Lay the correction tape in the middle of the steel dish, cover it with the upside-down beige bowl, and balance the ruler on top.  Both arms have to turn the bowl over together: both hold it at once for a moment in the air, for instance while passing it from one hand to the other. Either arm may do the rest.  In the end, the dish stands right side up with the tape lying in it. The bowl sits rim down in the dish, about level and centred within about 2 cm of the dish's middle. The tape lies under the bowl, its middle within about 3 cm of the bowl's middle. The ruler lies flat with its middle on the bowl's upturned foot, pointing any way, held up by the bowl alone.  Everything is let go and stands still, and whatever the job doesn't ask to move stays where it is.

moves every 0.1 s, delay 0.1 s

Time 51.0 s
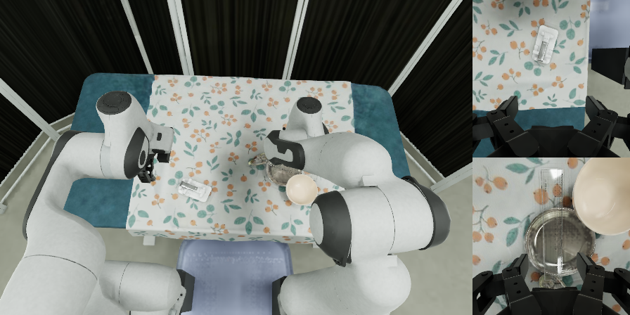C565 R551763371500600499464500407060e559628279 L439713340501600502493502400085e432631220

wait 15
R501503499
R501508499
R501521498
R501533498
R501545497
R501552498
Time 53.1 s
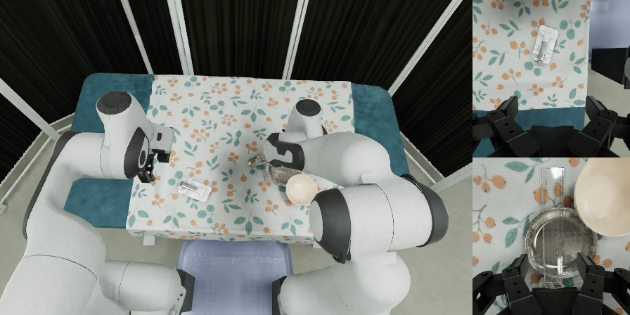C565 R551766371500600500464500407060e559629281 L439713340501600502493502400085e432631220

R501549499
R502543500
R502532502
R501523503
R501515504
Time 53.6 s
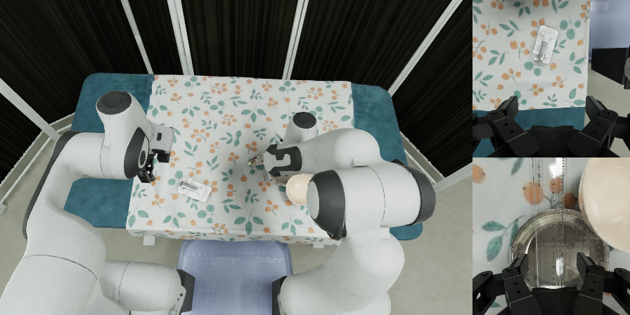C565 R551780369500600499464499407060e560633291 L439713340501600502493502400085e432631220

R500510505
R501507505 L505502503500499500475
R501506505 L511504505500499500475
R501506505 L524509512500497500478
R501506505 L536514518500496500488
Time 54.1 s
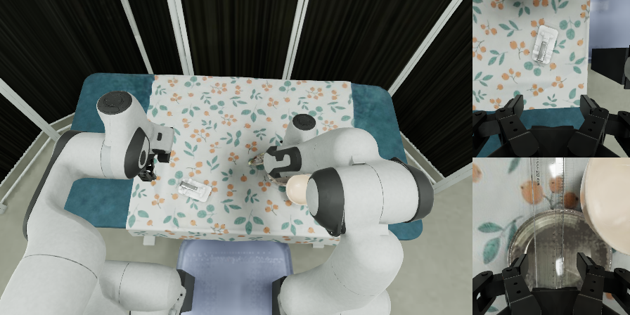C565 R551781369500600500464500407060e560634292 L440714341500600502493502400067e433631221

R500506504 L536514519500496500500
R500505503 L540516521499495500500
R499504502 L541517522499494499500
L544518524500494499500
L536515520500495499500
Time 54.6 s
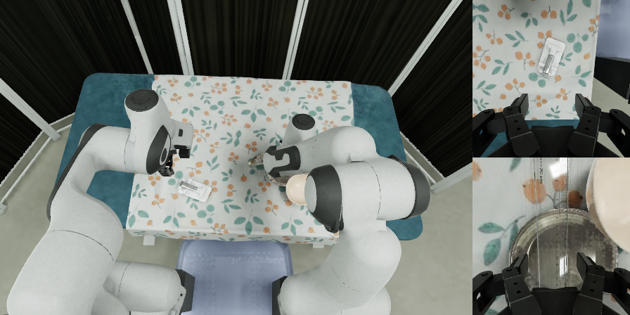C565 R551783371500600499464500407060e559635294 L452718346500600502498502400060e434627229

R500498500500500500460 L537516521500495499500
R501498499500500500460 L539517522500495499500
R501498499500500500463 L544518523500494499500
R501498498500500500472 L537516519499495499500
R500498498500500500481 L539517520499495499500
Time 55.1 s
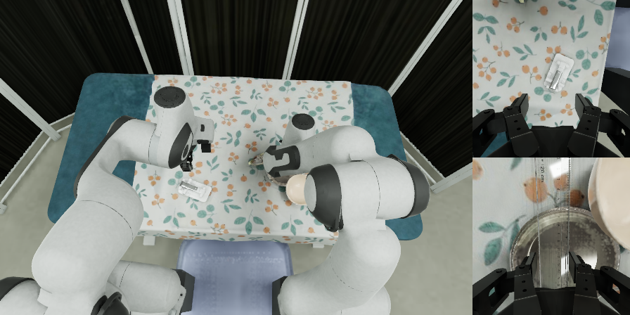C565 R551783371500600499464500407037e559636294 L465724352499600502503502400060e436624240

R500498498500500500486 L540518521500494499500
R500498498500500500486 L544520523500494499500
R500498498500500500486 L537518519500495499500
R501494499 L538519520499495499500
R501490500 L538520521500495499500
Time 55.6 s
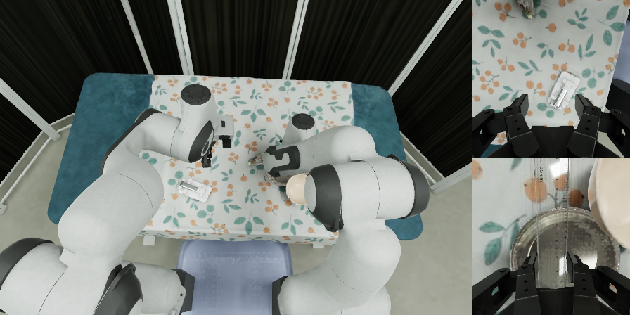C565 R551783371500600500464500407034e559636294 L478729357499600501508501400060e440623252

R501487501 L542522523500494499500
R502488500 L535519520500495500500
R506483500499501500490 L536521520500495500500
R510479499499503500490 L537523522500495500500
R513475500498504501490 L540525523500495500500
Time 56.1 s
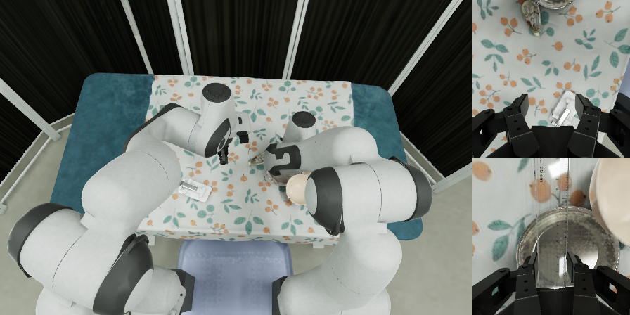C565 R552779372501600501463501407034e559634292 L491736363500600501514501401060e443624266

R512478499498504501490 L534522519500496500500
R518480498498507501490 L535524520500496500500
R524482497499510501490 L536526521500495500500
R529484496499513502490 L540529522501494500500
R524487495498511502490 L534524519501495500500
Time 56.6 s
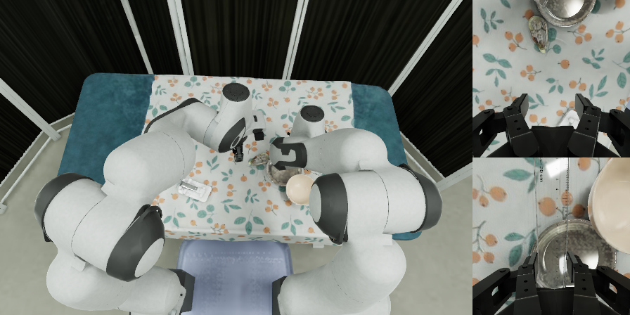C565 R558773373501600501457502410034e560632288 L501743368500600500519500402060e446626277

R528491493498512502490 L534528518500495500500
R532494491498514502490 L534531519500495499500
R537496490499517502490 L536534520500495499500
R530498490499514502490 L530529517500496499500
R532500490499515502490 L528533516500495500500
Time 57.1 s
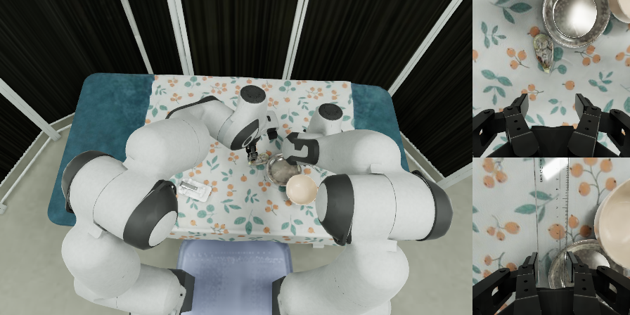C565 R571771372501600501443501418034e563631285 L512752373500600500524500403060e450631290

R534501490499516502490 L526536516501495500500
R537502490499517502490 L525538517501495500500
R540508490499519502490 L522536514501495500500
R538512491499519502490 L517532512501496500500
R532515493499517502490 L513526510501497500500
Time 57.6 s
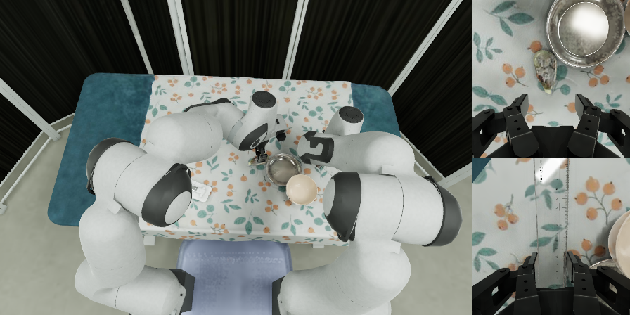C565 R586771370501600500427501431034e566631285 L520764376500600499529499404060e454638300

R524516496500513502490 L510518509502497500500
R517517499500511502490 L507511507
R513517501500510502490 L505507506
R511516502500509501490 L504504505
R510514504501508501490 L503504504
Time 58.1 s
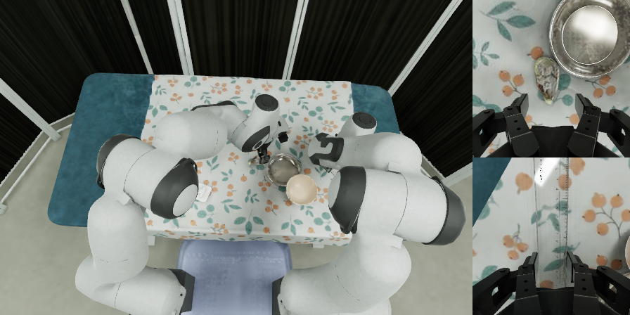C565 R594775366501600499418500443034e569632287 L522769377500600499531499405060e457642305

R509513505501507501490 L503504504
R509512505501506502490 L503504503
R506510505501504502490 L503504503
R506510505500504502490 L504504503
R505511505500504501490 L503504502
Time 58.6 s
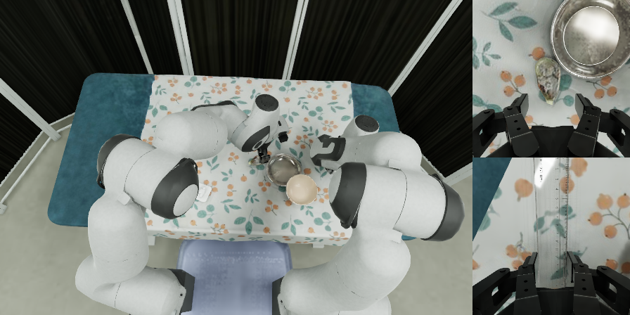C565 R597778366501600499414500449034e570634289 L522769378500600500531500405060e457642305

R504511505500504501490 L502503502
R503510505501504501490 L501502501
R502508505501503501490
R502506505
R502505505
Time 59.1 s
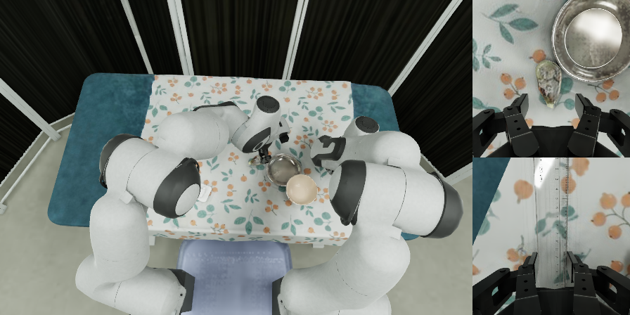C565 R598780366501600499413501451034e570634291 L523771378500600500532500405060e457642305

R501505505
R501504504
R501504503
R501502502
hold
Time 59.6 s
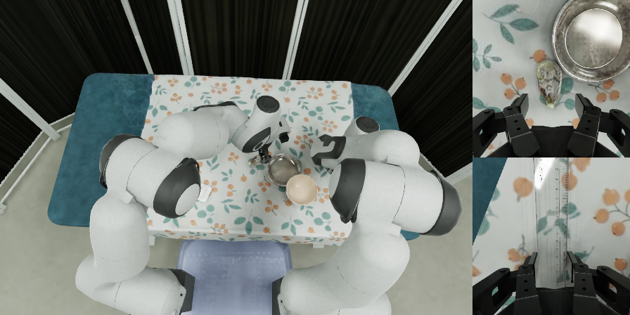C565 R598781367500600500412500453034e571635292 L523770378500600500532500405060e457642305

hold
hold
R498499499
R498499499
R498499499
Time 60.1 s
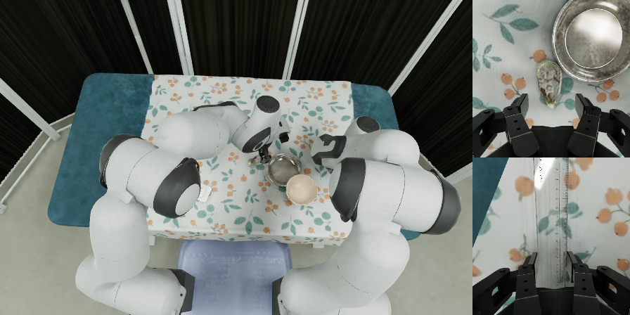C565 R599781367500600500412500452034e571636292 L523770378500600500532500405060e457642305

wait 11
R500501499 L499504500
R500503499 L499508500499499500500
R500507499 L499519501499497500500
R500511499 L499529502500495500500
R500513499 L500537504500495500500
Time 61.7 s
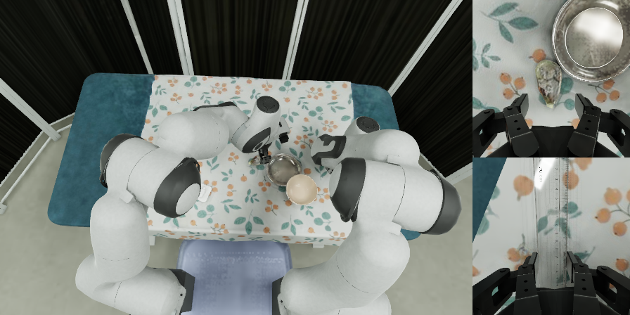C565 R598782367500600500412500452034e571636293 L523773378499600500533500406060e458644306

R501515500 L501541504500495499500
R501514501 L502535504500497499500
R501512502 L503528505
R501509502 L503518506
R501507503 L504511507
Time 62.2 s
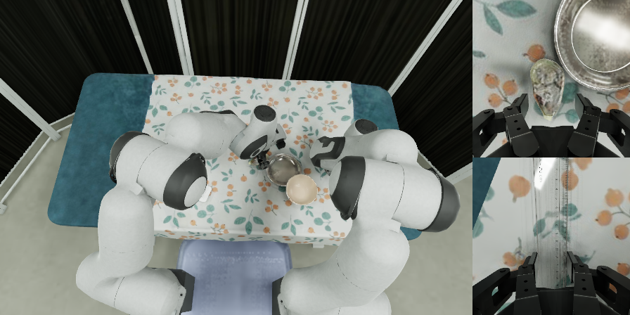C565 R598784366500600500412500452034e571636294 L522784377500600499536499407060e460648310

R502506503 L504506508
R502506503 L504504507
R502506503500500500518 L503504507
R501504503500500500518 L503504506
R501500503500500500518 L502504506
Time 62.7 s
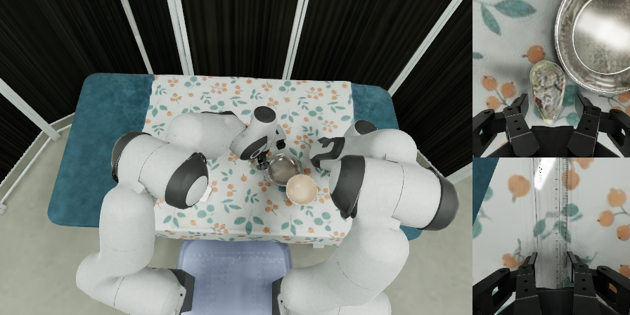C565 R598785366500600500412500452038e572637295 L522785378500600499536499407060e460649311

R501497503500500500510 L502504505
R501488503500497500500 L502503504501499500492
R500481502499495501500 L501502502500499500492
R500473500499490501500 L501500501500500500486
R499466497498486502500 L500499500500500500492
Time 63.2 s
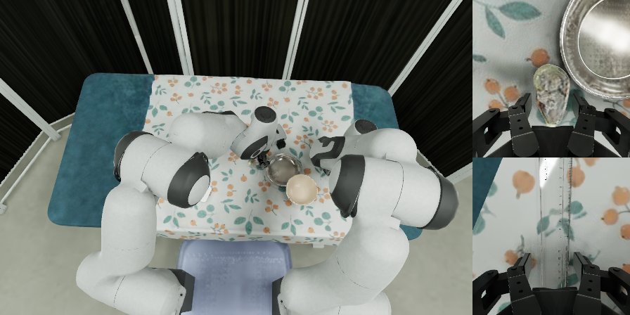C565 R599784368500600501414500448052e572636294 L523786379500600500537500407050e461650312

R499463495497481502486 L500498500500500500478
R499464493497477502486 L499498499500500500485
R499466492496474502489 L498496499500500500486
R498469490496473502500 L496494499500500500487
R499471489496472502500 L496487500500504500487
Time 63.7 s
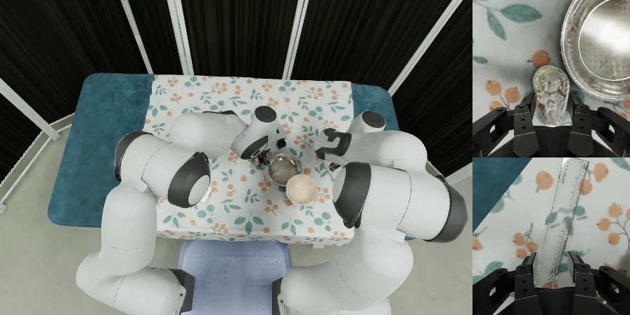C565 R598774368497600499432497427038e571633288 L523786380500600500537500407041e461650312

R499471488496472501500 L495479500500507500490
R499472486496472501500 L498470498500514500490
R499472485496472501500 L501463495499519501490
R499472483496472501500 L508463489498524501490
R499472482496471501500 L514465486498527502490
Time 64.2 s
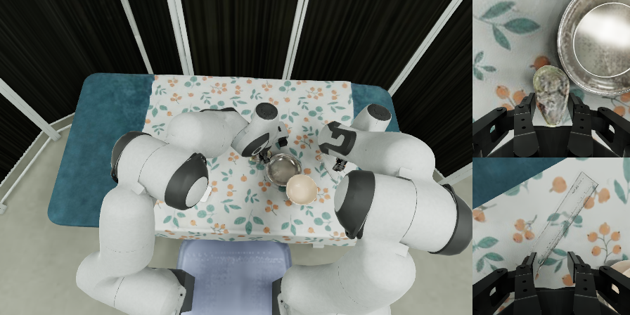C565 R597767366494600496458494409038e571630283 L525780381501600502526502404041e460648310

R499474481496472500500 L520472483498529502490
R498475480496473500500 L524478482498530502490
R498479480496477500500 L526486482497530502490
R498482480496481500500 L526491483497530502490
R500486482497487499500 L527497484498530502490
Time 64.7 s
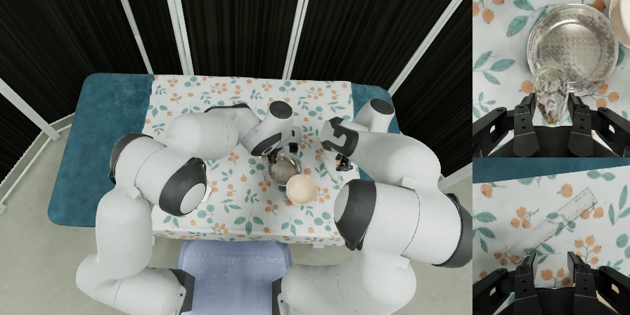C565 R596761364494599492490491401038e569628278 L535772376501600502493502400041e461646308

R501489483497492499500 L527503486498528501490
R501492484497495498500 L520505489497522501490
R501493485497497498500 L516508492497519502490
R501493486497498498500 L512509495497518502490
R501493486497499498500 L510509496498516502490
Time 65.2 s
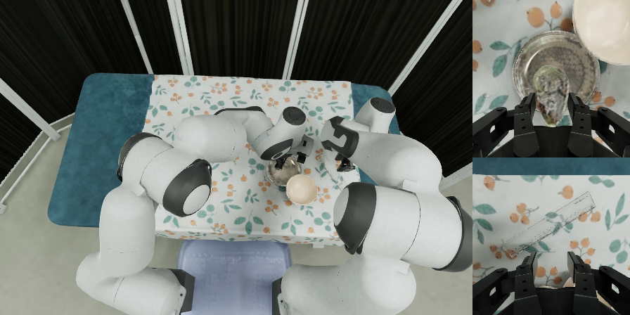C565 R595759362494599491499491400038e568628277 L544773371501600502465502406041e463648308

R501493489 L509508495498515501490
R501495492 L506505496498511501490
R500497496 L505504497498509501490
L504504498498509501490
L504505497498510501490
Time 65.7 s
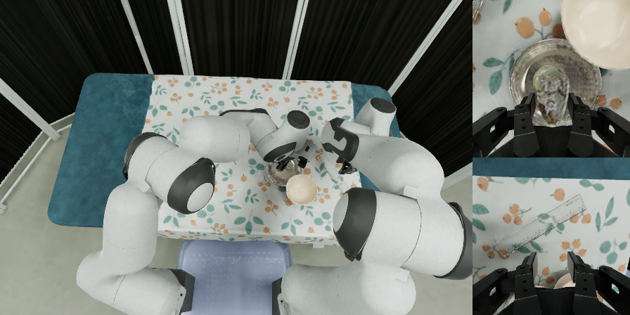C565 R596757359496599489500489401038e568627274 L547776370501600502453502412041e465651310

R500502501 L505506497498510501490
R500502502 L504505497498508501490
R500502502 L503504498498507501490
R500502502 L501501498498505501490
R500502502 L500499499498504501490
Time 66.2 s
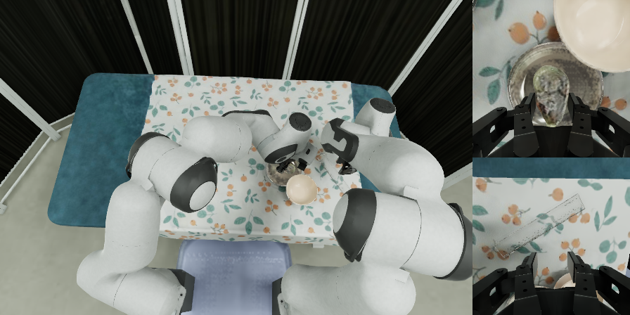C565 R596757359496599488499488401038e568626274 L548778369500600502447502415041e466652311

R500502502 L500498499498503501490
R500502502 L500498499498503501490
R500502502 L500498498498503501490
R500501502 L499498498498503501490
R500501502 L499499498
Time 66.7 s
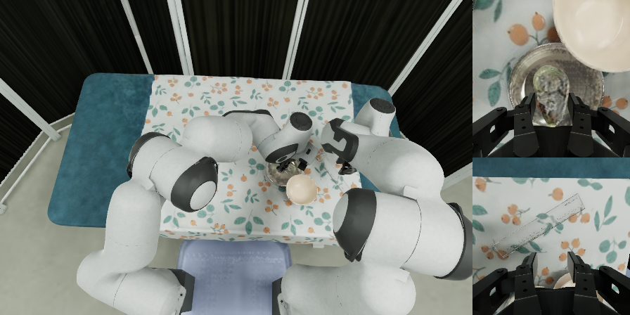C565 R596758359496599488499488401038e568626274 L548778370500600501445501417041e466653312

R501500503
R501500503
R501500503
R501500503
R500500502
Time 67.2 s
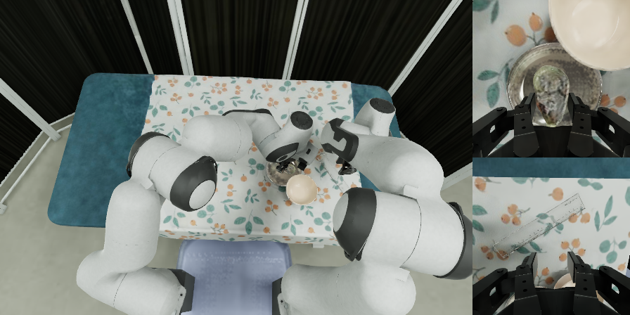C565 R596758359496599488499488401038e568627274 L548778369499600500443500418041e466653312

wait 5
L500501500
L500503500
L500508499
L501512499
L501516499
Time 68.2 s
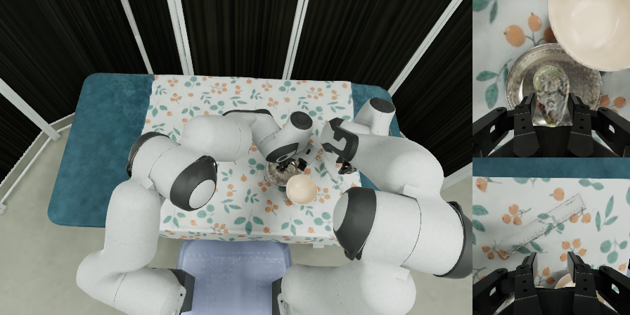C565 R596758359496599488499488401038e568627274 L548779369499600499443499418041e466653313

L502517500
L503515502
L504512504503499499490
L504508506503499498490
L504505507504499499490
